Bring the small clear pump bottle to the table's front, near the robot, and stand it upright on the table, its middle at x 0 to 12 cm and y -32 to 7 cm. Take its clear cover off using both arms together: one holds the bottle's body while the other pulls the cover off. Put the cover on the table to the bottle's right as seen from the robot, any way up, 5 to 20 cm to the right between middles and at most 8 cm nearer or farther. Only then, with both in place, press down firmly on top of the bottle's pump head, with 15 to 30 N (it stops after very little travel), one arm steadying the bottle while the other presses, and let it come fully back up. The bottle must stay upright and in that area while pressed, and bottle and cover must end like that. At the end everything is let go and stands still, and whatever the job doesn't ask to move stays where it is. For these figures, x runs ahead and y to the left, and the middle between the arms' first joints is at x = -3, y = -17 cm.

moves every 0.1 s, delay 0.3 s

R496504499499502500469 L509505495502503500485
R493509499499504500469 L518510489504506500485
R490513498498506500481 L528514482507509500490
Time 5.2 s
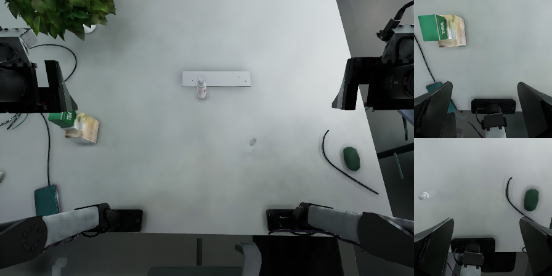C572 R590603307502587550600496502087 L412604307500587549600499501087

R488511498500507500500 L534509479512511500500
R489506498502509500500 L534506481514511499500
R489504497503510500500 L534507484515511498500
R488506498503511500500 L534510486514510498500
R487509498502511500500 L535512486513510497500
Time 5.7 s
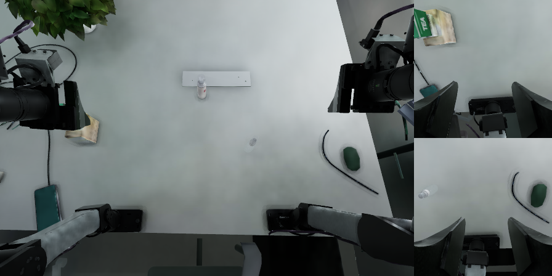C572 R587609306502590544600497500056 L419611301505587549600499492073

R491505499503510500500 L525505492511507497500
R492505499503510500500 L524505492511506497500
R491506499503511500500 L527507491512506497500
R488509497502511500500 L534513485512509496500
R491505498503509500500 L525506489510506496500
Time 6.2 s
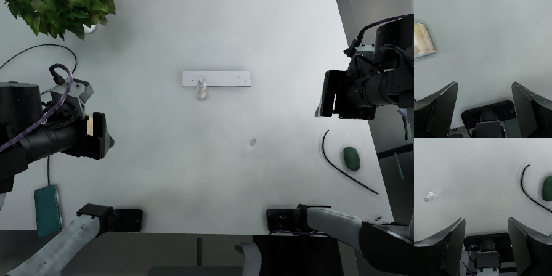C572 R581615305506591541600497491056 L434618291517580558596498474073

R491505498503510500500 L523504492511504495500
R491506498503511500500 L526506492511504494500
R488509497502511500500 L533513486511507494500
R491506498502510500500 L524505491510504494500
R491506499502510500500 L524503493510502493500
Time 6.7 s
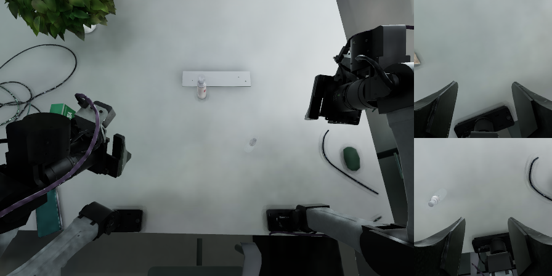C572 R577620304510592538598497482056 L445624284528574562592499460073

R491508499502511500500 L526504493511502492500
R488512497501511501500 L533510487511506492500
R491509498501509500500 L524506492509502493500
R491508498502510500500 L524503495509501491500
R490509499502510500500 L527503494510501489500
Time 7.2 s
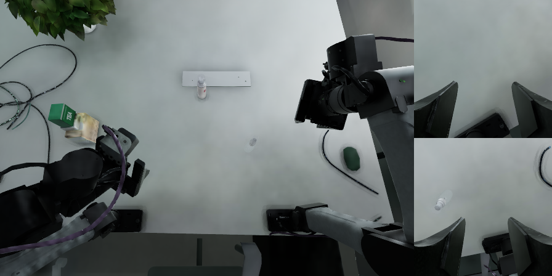C572 R572626303512593536596497474056 L457630275541567562584500445073

R487513497500510500500 L533508487510505489500
R490509498501509500500 L527503491508503490500
R490509499501509500500 L527501494508502488500
R489511499500509500500 L531502493508503487500
R486514498499509500500 L536508486508506488500
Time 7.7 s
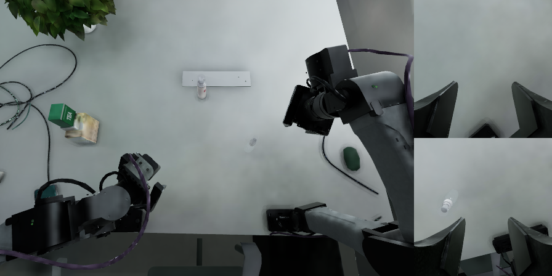C572 R567630302514593533594497467056 L467637268551561561576502435073

R489512499499508500500 L530503489507504489500
R489513499499507499500 L532502491506504488500
R488513499499507499500 L535503490506505487500
R484515498499507499500 L540508485506507487500
R488513498499507499500 L533503488505506489500
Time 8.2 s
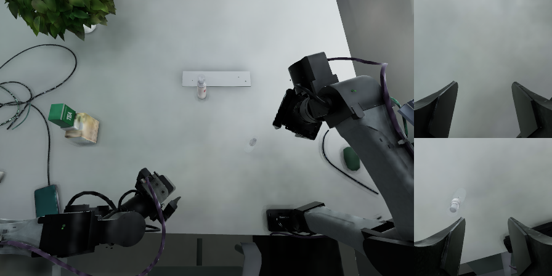C572 R561634301515594532592499460056 L478643261563552558568502426073

R488512498499506499500 L535502492506505488500
R487511498500506499500 L538502495506505487500
R484513497499506498500 L542508493507507487500
R488512497499505498500 L535502494506506488500
R489511498499505498500 L537501497505506487500
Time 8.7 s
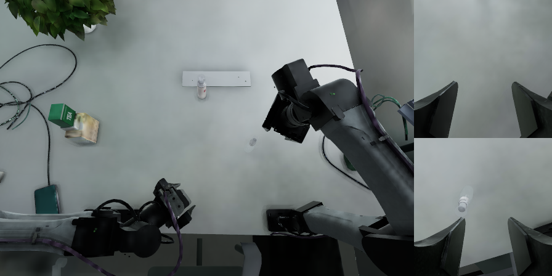C572 R555638300515594530590500456056 L488650256570546555561501421073

R490509498500505498500 L540497500504505485500
R489509497500504498500 L541501501503505486500
R490509497500503497500 L536501502503505487500
R496507498499503497500 L527491502502504487500
R497506498499503497500 L524488503502503487500
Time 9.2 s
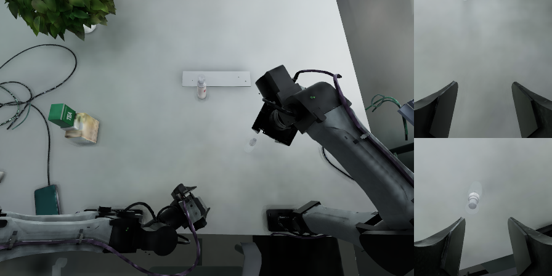C572 R548641299515594529589500454056 L500661254576539552556503417073

R498505499499503497500 L521490504502503489500
R497505498500502497500 L518497505502502492500
R498504498500502497500 L515498505502502494500
R499503499500502497500 L514495504501502494500
R500504499500502497500 L514494504501502494500
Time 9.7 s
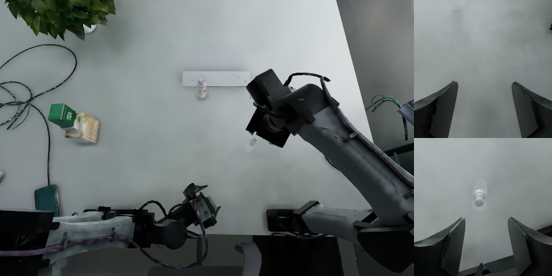C572 R545643298515594529588500453056 L508664255579533552554501416073

R500504499499502497500 L514495503501502494500
R499504499499502497500 L515495503502502495500
R500504498499502497500 L514493503502502494500
R501502499500501497500 L513490502501501494500
R502501499 L512487502501501494500
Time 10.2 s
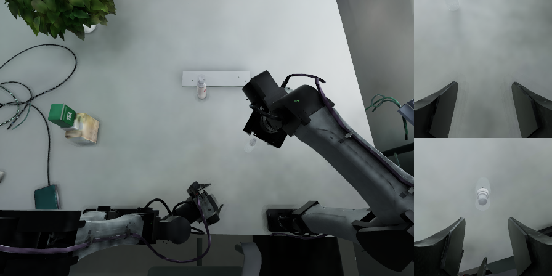C572 R543644298516594529588500452056 L510667257580532552554501416073

R502501499 L511487501501501495500
R502501499 L511488501501501495500
R503501499 L511488501501501495500
R503501499 L509490501501501496500
R502501499 L506494501
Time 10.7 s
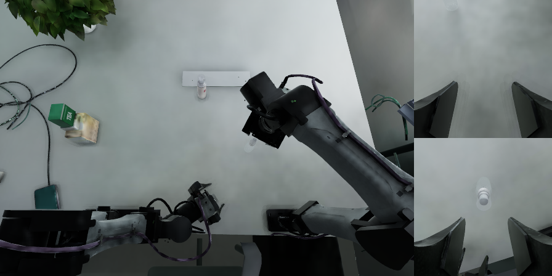C572 R542644298516594529588500452056 L511668257580531552554501416073

L503498500
hold
hold
hold
hold
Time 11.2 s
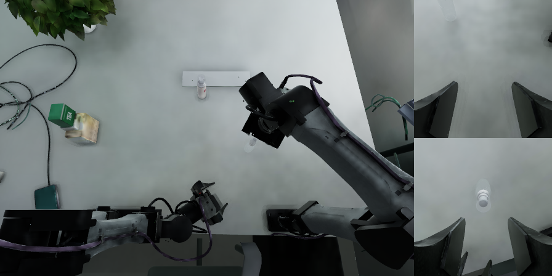C572 R543644299518594530587499451056 L514665257582527551553500415073

R498513501
R496527504
R496541504
R495546506
R493538508503500503500
R492534510504500504500
R492532511505500504500
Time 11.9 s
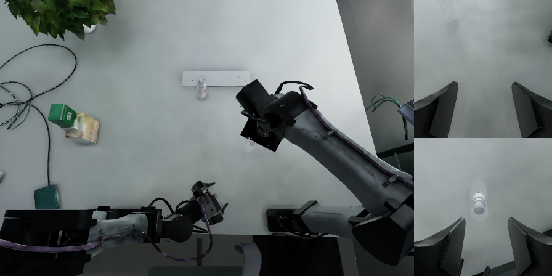C572 R543651297520594526587495452056 L514665257582527551553500415073

R493529509504500503500
R494523508503500503500
R494517508503500503500
R495510507503500503500
R496506505503500502500
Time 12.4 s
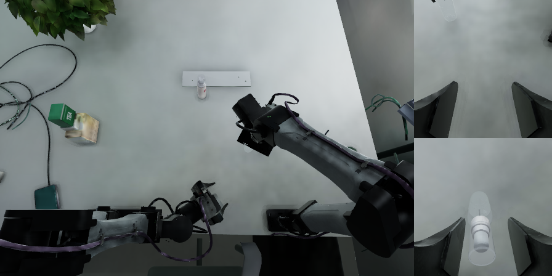C572 R543666297520594526587494452056 L514665257582527551553500415073

R497503504
R498502502
R499502502501501501460
R499502501501501501460
R499502501500500501460
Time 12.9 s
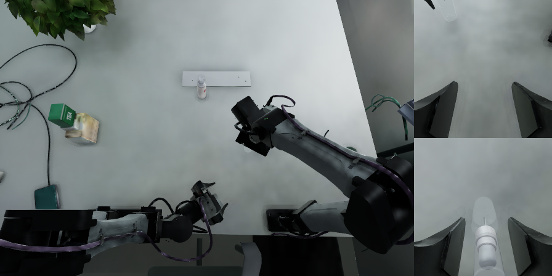C572 R542670299519594528587496452056 L514665257582527551553500415073

R499502501500500501469
R499501501500500501469
R499501501500500501469
R499488501
R499475500
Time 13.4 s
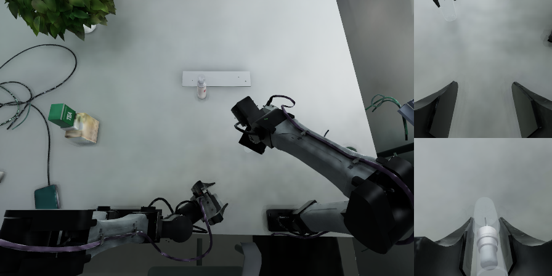C572 R542670299519594528587497451031 L514665257582527551553500415073

R499476501
R499477502
R500482499
R502484497
R501483498
R501483498
R500485498
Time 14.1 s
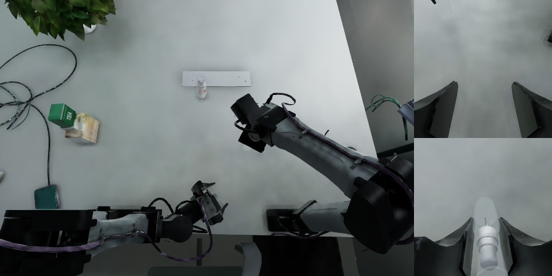C572 R541668300519594529587498451031 L514665257582527551553500415073

R500489498
R500495498
hold
hold
hold
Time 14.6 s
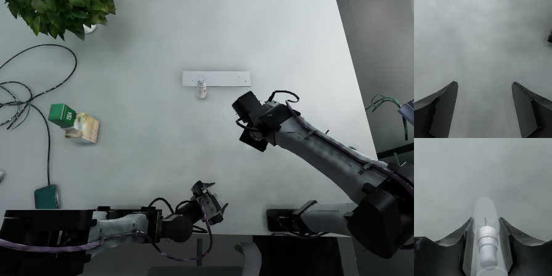C572 R541664300518594530587498451031 L514665257582527551553500415073

hold
hold
R494500488
R489499475
R485499462501499500490
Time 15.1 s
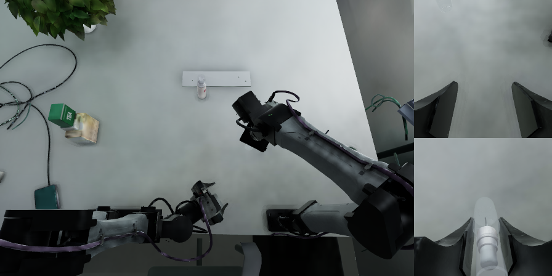C572 R541664299518594529587498451031 L514665257582527551553500415073

R487502453
R492505452499502497490
R495507454498503496490
R496508456499504496490
R498508459500504496490
R500509463501505496490
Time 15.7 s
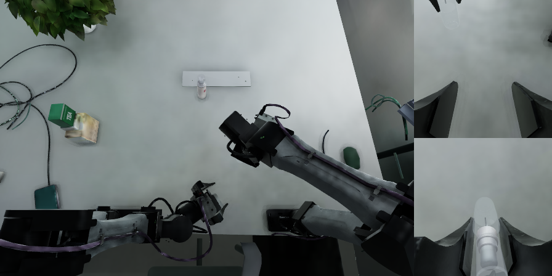C572 R532662285513594531590502457031 L514665257582527551553500415073

R501511466501505495490
R505516475501505495490
R508520482501505495490
R511524492502505495490
R509525497502504495490
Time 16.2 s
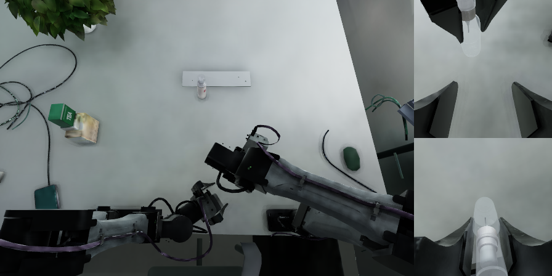C572 R526663271511595529591502458031 L514665257582527551553500415073

R506520501503503497490
R504516503503502497490
R504513503503501497490
R505512503503501496490
R506512502502500496523
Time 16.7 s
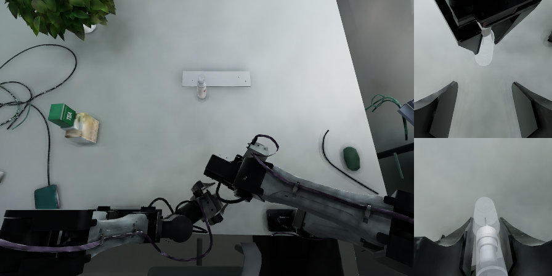C572 R527667266514595528589500455031 L514665257582527551553500415073

R506512502502500496523
R505510502502500496521
R503507501502500497500
R501503501
hold
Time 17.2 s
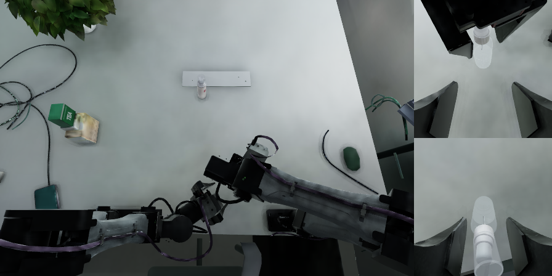C572 R527669266515595529589500455052 L514665257582527551553500415073

hold
R501493500494504503500
R501485500488507507500
R500477499483509510500 L510504508502498497500
R498469497480509513500 L520509515503496495500
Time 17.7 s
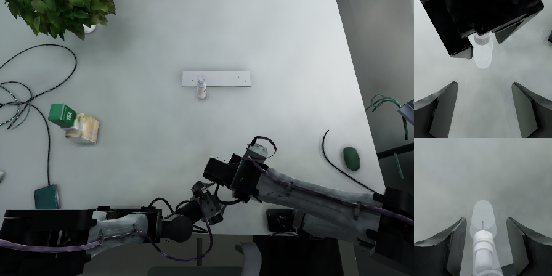C572 R528670267517594531589499455053 L514665257582527551553500415073

R496466492480507514500 L528509521505495492500
R497467488481505513500 L529497522506495487500
R498470486483503511500 L528487520506496484500
R498476487487500508500 L520481514505497486500
R498481488490499507500 L516482513505497487500
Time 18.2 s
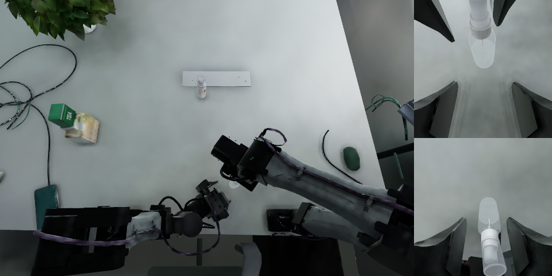C572 R528666270512598516582500442053 L517674259579530553555503416073

R498484489493498505500 L513484512504497489500
R498485491495498505500 L512490513504496491500
R498485493496498504500 L509491513504496492500
R498485494496498505500 L508490512504496493500
R498487495497498504500 L506491513504496493500
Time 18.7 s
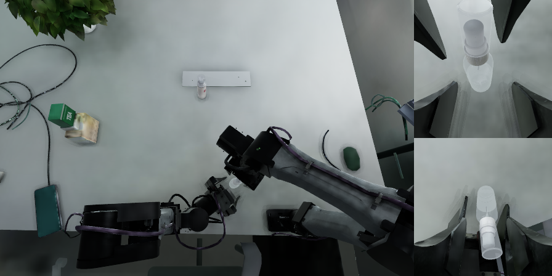C572 R527662268506600505579498438053 L525674264581520556557501418073

R500492496498498503500 L506491513504495493500
R500497497 L505492512504495494500
L503491510503496495500
L500490509503497495500
L499491508502497495500
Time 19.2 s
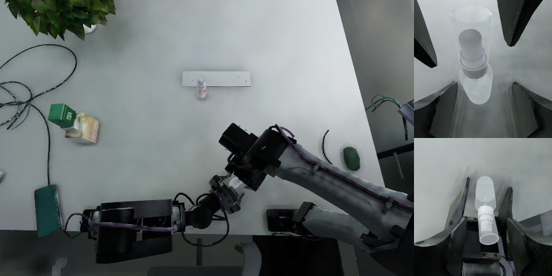C572 R527658267502600502580499440053 L529675266580516557558500419073

L498492508502497496500
L498493507502497496500
L498492507502497497500
L498494506502497497500
L498496504
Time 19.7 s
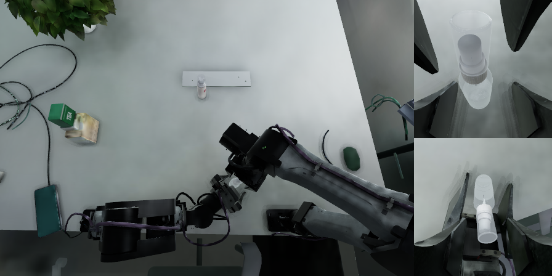C572 R527658266502600501580499441053 L530675266580514558559500419073

L499498502
hold
hold
hold
hold
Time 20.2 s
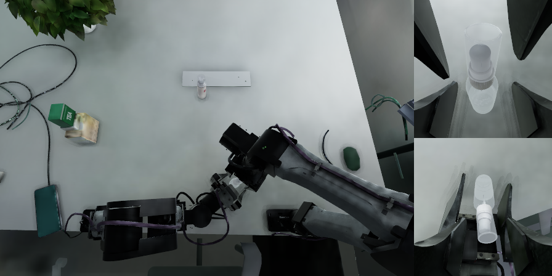C572 R527658266502600501580499441053 L530672268579510561561499421073

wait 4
R497500499 L496501498499501501476
R494499498 L493501497499501501476
R494499498 L493501497499501501485
R495499499 L494500497
R495499499500501500460 L497498498500501499460
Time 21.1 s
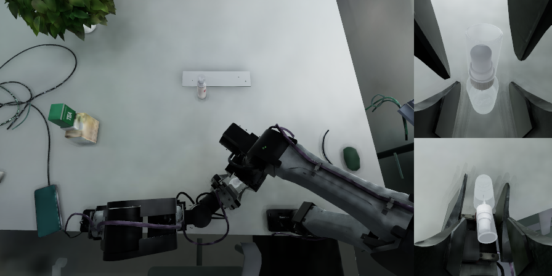C572 R527658266502600501580499441053 L529673268579510561561500421057

R496500498500501500460 L497497498500501499460
R496500498500501500462 L497497498500501499466
R497500497500500499477 L497497498500500499471
R498500498500500499477 L499497498500500499471
R499501498499500499477 L499497498499500499471
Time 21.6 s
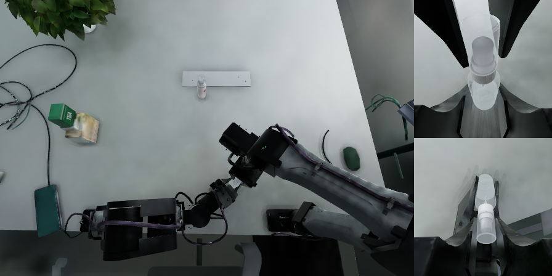C572 R526658267501600501580500440023 L528673268579511561561500421030

L500497498
L500498499
R501500499 L499502499500500502490
R502498499 L497507499499500504490
R502495499 L496508499499500504490
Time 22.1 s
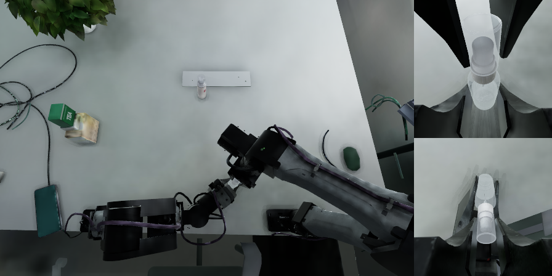C572 R526658266501600502580500440023 L527673268579511561561500421030

R502492499 L496509499499500505490
R502486499 L496510499499500505490
R502483498 L496509499499500505490
R504488497 L496509499499500505490
R504489497 L497507499499500504490
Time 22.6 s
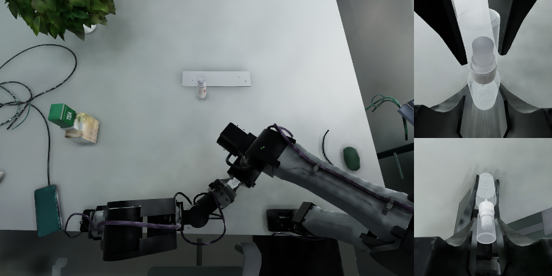C572 R525656267501600502580500440023 L527673268579511561561500421030

R504490497 L498506499499500503490
R504488497 L498504500
R504488497 L499503500
R504489497 L500502500500500501490
R504489497 L501501499
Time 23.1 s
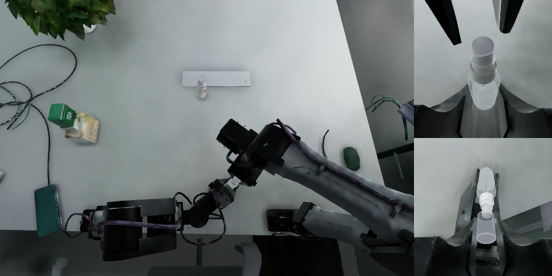C572 R525652267502600502580500440023 L527673268579511561561500421030

R504489497 L502499499500500499490
R504492497
R505495496
R504498497
R504498497
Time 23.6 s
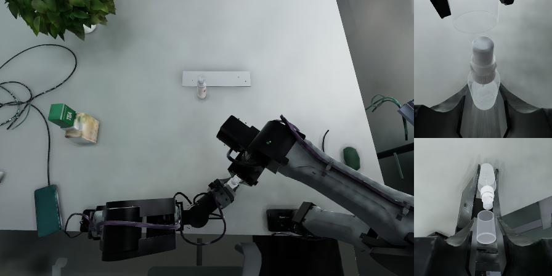C572 R525648267501600502580500440023 L527673268579511561561500421030

R503498498
R503498498
R503498498
R502498499
R501499499 L502499499
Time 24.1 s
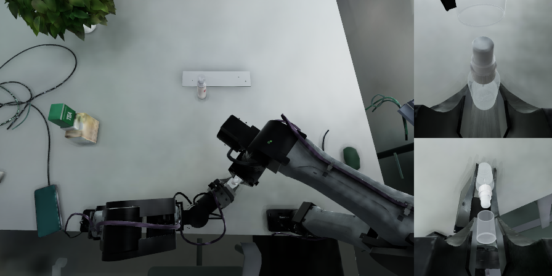C572 R525647267502600501580499440023 L527673268578511561561500421030

hold
hold
hold
hold
hold
hold
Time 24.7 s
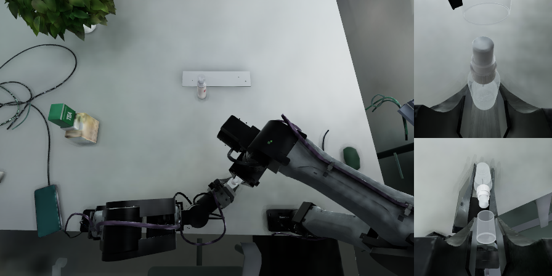C572 R526647266503600501580498440023 L527673268578511561561500421030

hold
hold
hold
hold
hold
hold
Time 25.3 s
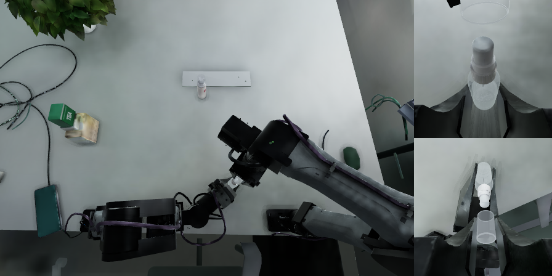C572 R526647266502600501580499440023 L527673268579511561561500421030

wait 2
R513500503
R526500506
R539501508
R545502509
R543503507500496499490
R538515505499495498490
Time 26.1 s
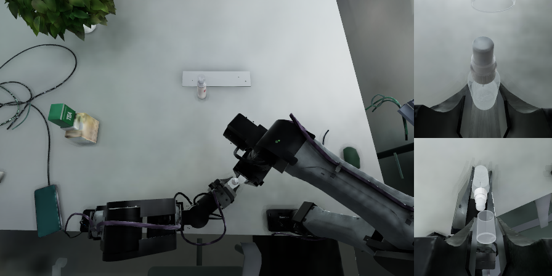C572 R530647267502600501578500438023 L527673268579511561561500421030

R534525503499494498490
R525526503499494499490
R512531508502494501490
R503536512505495502490
R499534511505496502490
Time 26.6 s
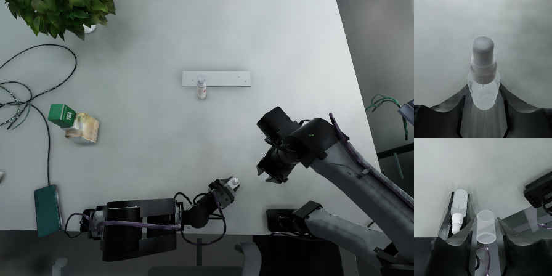C572 R546651268503600498577496436023 L527673268579511561561500421030

R497536513505497502490
R495539516506498503490
R496535514504499502490
R496531514504499501490
R495526515505499502490
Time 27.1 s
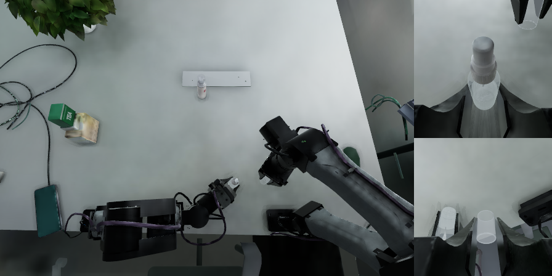C572 R550664267504600498579496439023 L527673268579511561561500421030

R496525513504499502490
R497523510503499501490
R497516510
R497510510
R498506508
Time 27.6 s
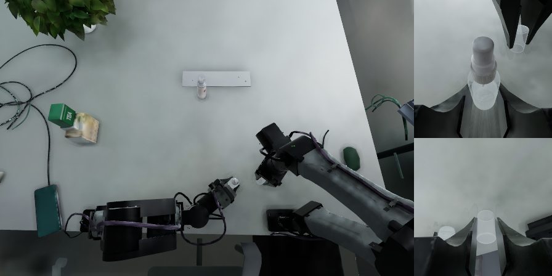C572 R549675268503600499580497439023 L527673268579511561561500421030

R499506506
R500506505500499500521
R500505505500499499521
R500505504500499499519
R500502503
